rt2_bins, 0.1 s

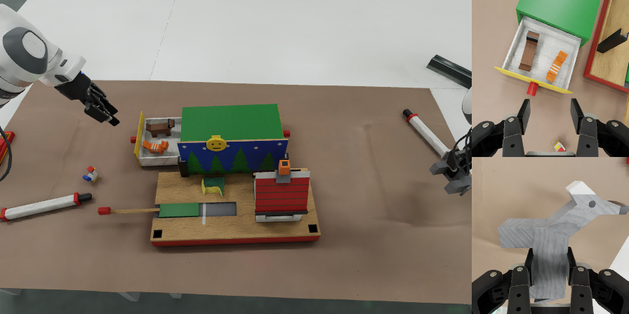R 458 -595 133, -11 3 -99, 24 -97 -5, 35. L 575 360 185, 2 -45 -89, -91 -38 18, 55. Camera -2 -10 827, 57 2 -82, 4 -100 0

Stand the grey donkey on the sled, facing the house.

0 127 134 138 127 132 119 255 124 122 133 125 131 136 98
